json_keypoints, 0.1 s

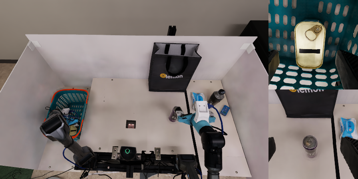R 210 -277 487, 77 4 -63, 4 -100 -1, 92. L 221 485 101, -1 -1 -100, 13 -99 1, 81. Camera -114 -15 1198, 52 3 -85, 3 -100 -1
{"right": {"points": [117.4, -281.6, 563.3, 208.0, -220.9, 488.0, 212.4, -333.2, 486.7]}, "left": {"points": [221.7, 487.1, 221.1, 227.4, 435.4, 101.7, 213.9, 535.4, 100.4]}}

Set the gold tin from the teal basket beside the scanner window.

{"right": {"points": [117.5, -281.7, 563.3, 208.1, -221.0, 488.1, 212.5, -333.3, 486.7]}, "left": {"points": [220.0, 484.2, 184.1, 222.2, 431.4, 64.9, 211.2, 532.7, 63.4]}}
